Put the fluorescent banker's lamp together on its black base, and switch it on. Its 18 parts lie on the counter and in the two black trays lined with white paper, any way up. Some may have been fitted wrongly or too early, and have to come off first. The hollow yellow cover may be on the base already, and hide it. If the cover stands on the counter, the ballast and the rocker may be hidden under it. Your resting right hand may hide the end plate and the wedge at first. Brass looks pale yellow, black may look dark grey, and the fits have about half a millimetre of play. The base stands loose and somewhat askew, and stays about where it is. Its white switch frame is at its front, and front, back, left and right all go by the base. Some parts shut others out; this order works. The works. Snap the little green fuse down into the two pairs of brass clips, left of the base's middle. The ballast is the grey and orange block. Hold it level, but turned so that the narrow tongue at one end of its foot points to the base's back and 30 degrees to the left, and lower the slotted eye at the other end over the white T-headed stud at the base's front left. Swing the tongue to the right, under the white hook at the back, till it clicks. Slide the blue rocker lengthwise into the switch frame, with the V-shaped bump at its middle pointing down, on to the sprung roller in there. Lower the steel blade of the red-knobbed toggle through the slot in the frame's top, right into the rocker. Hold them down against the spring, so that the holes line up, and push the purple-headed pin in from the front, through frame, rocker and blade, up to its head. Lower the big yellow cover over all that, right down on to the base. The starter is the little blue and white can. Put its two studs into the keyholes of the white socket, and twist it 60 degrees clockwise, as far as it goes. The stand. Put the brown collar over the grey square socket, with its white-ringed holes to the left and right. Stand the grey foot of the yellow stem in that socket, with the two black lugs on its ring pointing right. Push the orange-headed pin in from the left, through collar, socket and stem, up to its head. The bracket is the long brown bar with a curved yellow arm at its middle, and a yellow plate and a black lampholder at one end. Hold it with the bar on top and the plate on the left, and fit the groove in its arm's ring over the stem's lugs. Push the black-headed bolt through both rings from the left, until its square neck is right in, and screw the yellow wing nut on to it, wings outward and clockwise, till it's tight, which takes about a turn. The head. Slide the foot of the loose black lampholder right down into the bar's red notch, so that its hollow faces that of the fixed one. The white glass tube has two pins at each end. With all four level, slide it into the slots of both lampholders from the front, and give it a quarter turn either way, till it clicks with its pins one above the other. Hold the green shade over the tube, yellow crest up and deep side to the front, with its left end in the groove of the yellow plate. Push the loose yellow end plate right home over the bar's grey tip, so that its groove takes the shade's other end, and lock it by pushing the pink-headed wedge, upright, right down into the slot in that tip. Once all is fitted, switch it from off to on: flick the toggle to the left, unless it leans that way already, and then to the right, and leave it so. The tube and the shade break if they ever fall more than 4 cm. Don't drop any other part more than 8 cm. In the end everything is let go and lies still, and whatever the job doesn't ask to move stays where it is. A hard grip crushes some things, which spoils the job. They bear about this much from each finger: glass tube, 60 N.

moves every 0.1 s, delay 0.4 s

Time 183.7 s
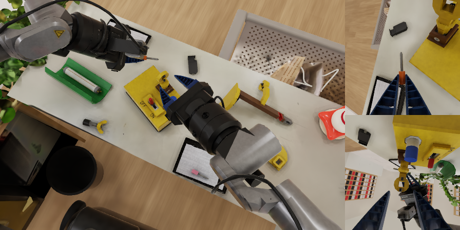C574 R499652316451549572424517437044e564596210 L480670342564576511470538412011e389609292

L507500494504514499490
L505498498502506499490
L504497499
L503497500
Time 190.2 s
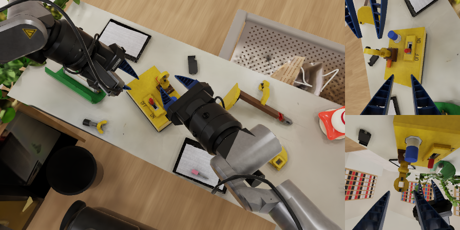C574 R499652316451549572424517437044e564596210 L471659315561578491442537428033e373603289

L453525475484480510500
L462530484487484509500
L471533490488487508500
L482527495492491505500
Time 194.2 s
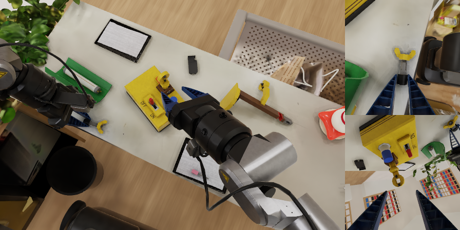C574 R502646307450556566414457473055e566590204 L439685297546587480485485402020e355606279

R498495496474520527500 L500490500501500499490
R497494497474520527500 L501480500
R496494498474519527500 L515467507513502493490
R496494499474519527500 L527459514524505488490
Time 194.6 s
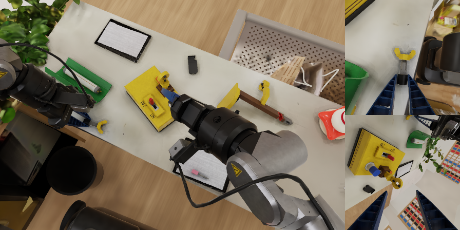C574 R502643304446560559437425519055e566588203 L439685297546587480485485402020e354606279

R496495499474519526500 L534454514531508484490
R496496499474519526500 L537452515534509482490
R495497498473519527500e499510503 L538451513535509482490
R495498498472518527500e499512503 L538451513535509482490e491512490
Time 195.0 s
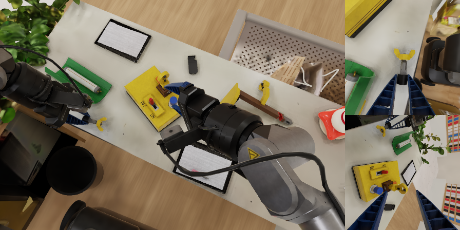C574 R500641302438559552481425563055e566589204 L443675299551586493481503402020e351601277

R494497499472517527500 L539451511535509482490e495526490
R495497500472517527500 L539451511535509481490
R495498500472516528500 L535455508531509483490
R495500499472516528500 L530461508527507485490
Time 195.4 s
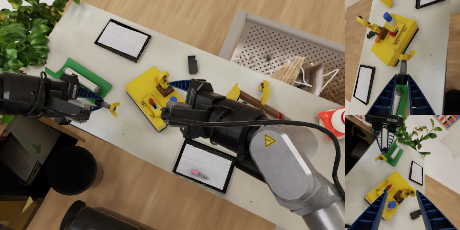C574 R498640301430553547527458587055e566590205 L458657306570566525476556420020e347600273

R495501499471515528500 L521471506519505489490
R495500499471514528500 L513481505512503493490
R494500499471514529500e498518499 L506489503506501496490e504515495
R494500499471513529500e498520497 L503494501e502511495
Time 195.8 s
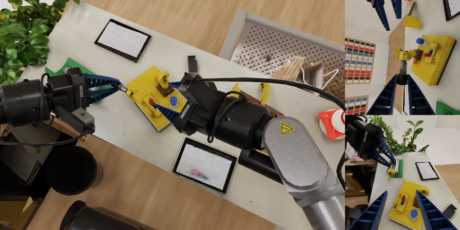C574 R496637301421542545554512583055e565594206 L472639311586533540485590458020e348612270

R494499499472512530500 L501496501
R495498500472511531500 L500496501
R495499500472510531500 L500496501
R494500499472509531500 L500496501
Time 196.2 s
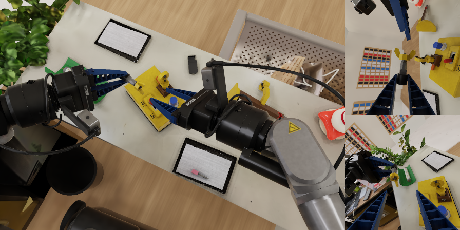C574 R494637301416528547552566554055e565599206 L475636312588524541490594467020e350619268

R494501499474507530500 L501497500
R495501498477506528500e495522493 L500498500
R496502499484504520500e496518493
R497500500490503513500 Le501506497
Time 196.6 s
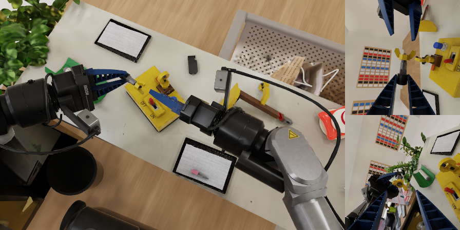C574 R492634301415510552520597513055e564606205 L475635312588523541490594467020e350620267

R499499500495502506500 Le501506497
hold
hold
hold
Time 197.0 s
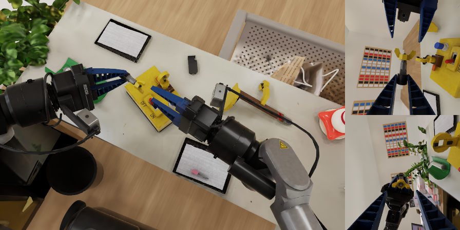C574 R490635301417499556490599488055e563611203 L475634312589523541490594468020e350620267

hold
hold
hold
hold
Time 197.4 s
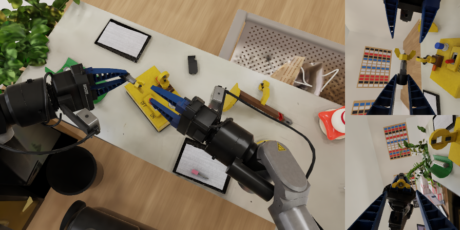C574 R490635301418498557489598487055e562612202 L475634312588523541491594468020e350621267

hold
R492500505496500504500
R485500511491500508500
R482500511494499506500
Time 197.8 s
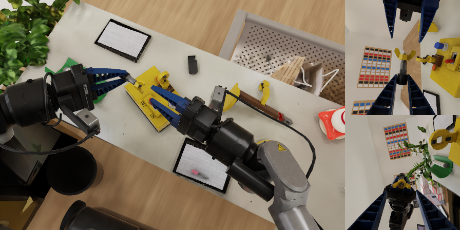C574 R490635301418498557489598487055e562612203 L475634312588523541490594468020e350621267

R485500509
R491500505
R496501502
R499501500499499500460
R499501500499499500460
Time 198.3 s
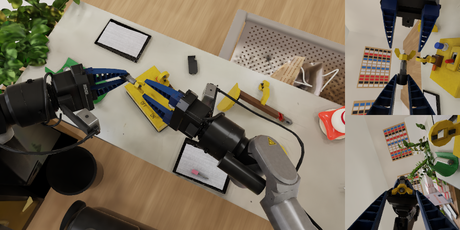C574 R485634305418497557482596479055e561613206 L475634312588523541490594468020e350622267

R499501500500500499460
R499501499500500499460
R499501499500500500460
R499500499500500500460
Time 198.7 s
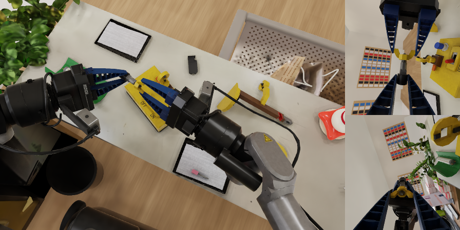C574 R484634305418497557481596478041e560614207 L475634312588523541490594468020e350622267

hold
hold
hold
hold
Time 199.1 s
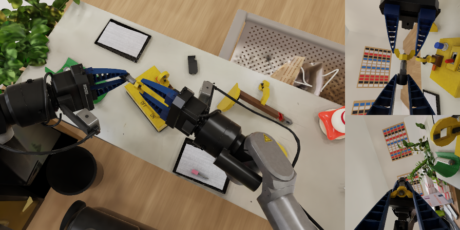C574 R484635305418497557482596478041e560614207 L475635312588523541490594468020e350622267

R500500500507500495490
R500500500514499490490
R500500500523499484490
R500500500530500479490
R500500499532500478490
R500500499532500478490
R500500500532500477490
R500500500532500477490
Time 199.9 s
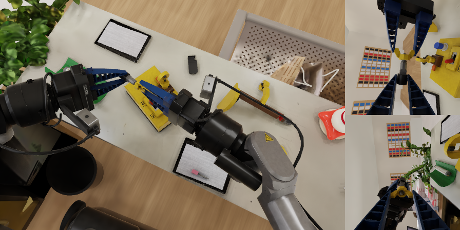C574 R484634305417498556505599511041e560615207 L475635312588523541490594468020e350622267

R500500499532500477490e493517493
R500500499532500478490e492519493
R500500499532500478490
R500500499532500477490
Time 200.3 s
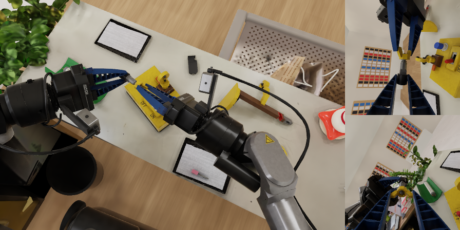C574 R484634305416499555536575556041e559619205 L475635312588523541490594468020e350622267

R500500499532500477490
R500500499532499478490
R500500499532499478490e489518495
R500500500532500477490e487519494
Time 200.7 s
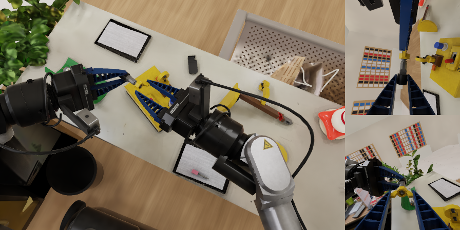C574 R485634305416502555553524581041e556625202 L475635312588523541490594468020e350622267

R500500500532500478490
R501500499532500478490
R501500499532500478490
R500501499532500478490
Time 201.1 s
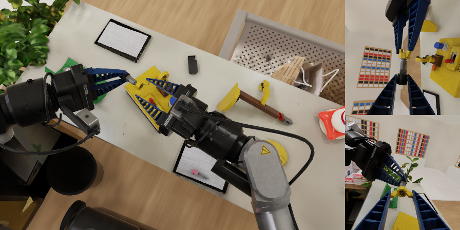C574 R485634305416503555550465579041e553630200 L475635312588523541490594468020e350622267

R500501500532500478490
R501501500532500477490
R501501500532500477490e482518498
R501500500532500478490e480519498
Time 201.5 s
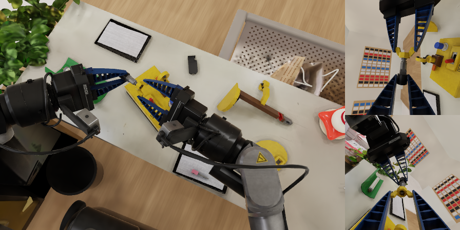C574 R485634304417504556530418549041e549635198 L475635312588523541490594468020e350622267

R501500500532500479490
R501500500532500478490
R500501500531500478490
R500501500531500479490
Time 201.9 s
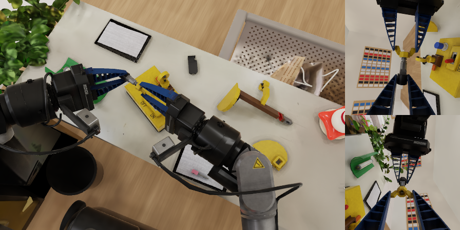C574 R485634304418504558497400503041e544641197 L475635312588523541490594468020e350622267

R501500500524500484490
R501500499517500488490
R506501496508500494490
R511501493e497503495
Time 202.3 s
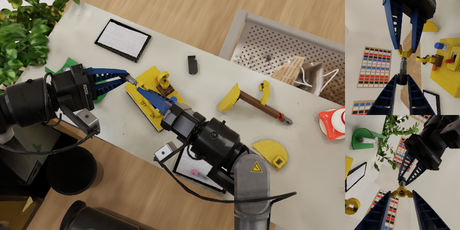C574 R485634304419502559466417456041e539645197 L475634312588523541490594468020e350622267

R512501493e498502494
R512500495
R507500497
R504501500
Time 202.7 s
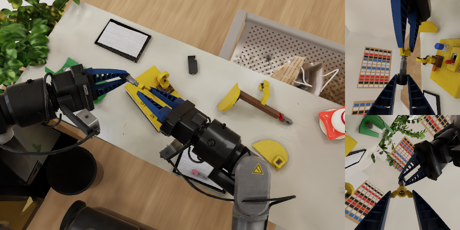C574 R487635302419502559458428445041e537647197 L475634312589523540491594468020e350622267

hold
hold
hold
hold
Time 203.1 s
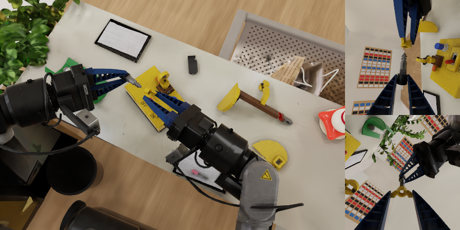C574 R489634301419502559458428445041e538646196 L475634312589523540491594468020e350622267

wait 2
R507503498495494497490
R513506495490488494490
R524514493482481486490
R530522491476477479490
R537525492474482472490
R536528492473487467490e528420542
R536532491475495463490
